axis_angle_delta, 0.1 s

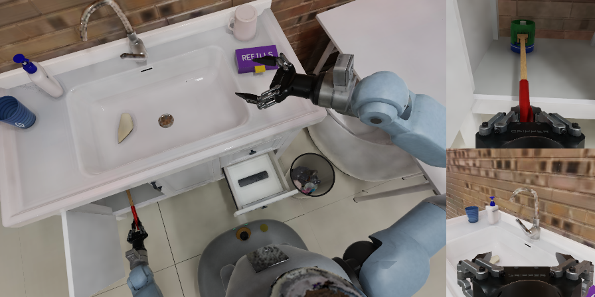R 515 -96 806, 66 66 -34, 71 -71 0, 103. L 382 462 59, 86 2 -52, 3 -100 1, 18. Camera 201 73 1339, 28 -10 -95, -34 -94 0

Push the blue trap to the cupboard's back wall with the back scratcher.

right position: 0.0 0.0 0.0; rotation: -0.02 0.98 0.20 0.1; gripper: 10.4
left position: 3.1 0.3 -0.1; rotation: 0.42 0.01 -0.91 1.0; gripper: 0.0
